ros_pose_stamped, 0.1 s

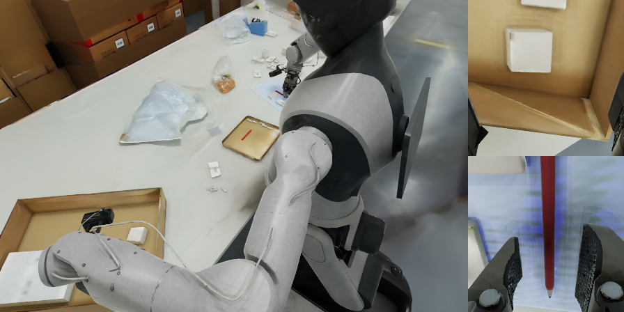R 364 -566 20, 6 4 -100, -23 -97 -5, 35. L 311 566 167, 29 -24 -93, -64 -77 0, 79. Camera -95 609 874, 38 -55 -74, -82 -57 0
right_pose: {position: {x: 0.3643, y: -0.5657, z: 0.0203}, orientation: {x: -0.993, y: 0.116, z: -0.026, w: 0.023}}
right_gripper: {position: 0.0346}
left_pose: {position: {x: 0.3107, y: 0.5663, z: 0.1666}, orientation: {x: 0.924, y: -0.333, z: 0.179, w: 0.064}}
left_gripper: {position: 0.0794}

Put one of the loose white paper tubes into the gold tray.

right_pose: {position: {x: 0.3634, y: -0.5518, z: 0.0590}, orientation: {x: -0.994, y: 0.106, z: -0.028, w: 0.021}}
right_gripper: {position: 0.0698}
left_pose: {position: {x: 0.3106, y: 0.5664, z: 0.1664}, orientation: {x: 0.924, y: -0.333, z: 0.179, w: 0.065}}
left_gripper: {position: 0.0796}
